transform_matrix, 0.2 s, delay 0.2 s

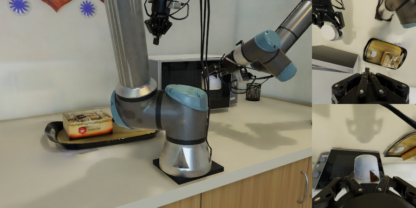R 296 68 219, 87 7 -48, -7 100 1, 81. L 397 277 362, 23 4 -97, -18 98 0, 0. Camera -603 833 372, 85 -47 -23, -49 -87 0
right matrix: -0.481 -0.070 0.874 0.296 -0.022 0.997 0.068 0.068 -0.876 0.013 -0.481 0.219; gripper: 0.081
left matrix: -0.956 -0.179 0.233 0.397 -0.174 0.984 0.042 0.277 -0.236 -0.001 -0.972 0.362; gripper: 0.000

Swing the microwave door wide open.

right matrix: -0.454 0.200 0.868 0.259 0.092 0.980 -0.177 -0.108 -0.886 -0.001 -0.464 0.213; gripper: 0.042
